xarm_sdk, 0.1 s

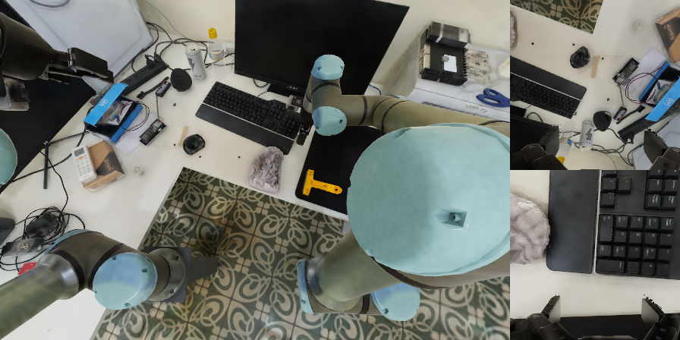R 502 -168 64, 0 0 -100, 93 -37 0, 87. L 385 351 445, 49 -2 -87, -1 100 -3, 88. Camera 60 1 763, 38 2 -92, 3 -100 -1
right.set_servo_cartesian([502.3, -167.9, 64.4, -179.9, -0.1, 68.5])
right.set_gripper_position(843)
left.set_servo_cartesian([385.3, 350.7, 444.7, -178.1, 29.2, -178.6])
left.set_gripper_position(849)

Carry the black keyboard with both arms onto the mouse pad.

right.set_servo_cartesian([502.3, -167.9, 64.3, -180.0, -0.1, 68.5])
right.set_gripper_position(847)
left.set_servo_cartesian([430.1, 337.2, 429.9, -175.5, 25.5, -171.6])
left.set_gripper_position(850)
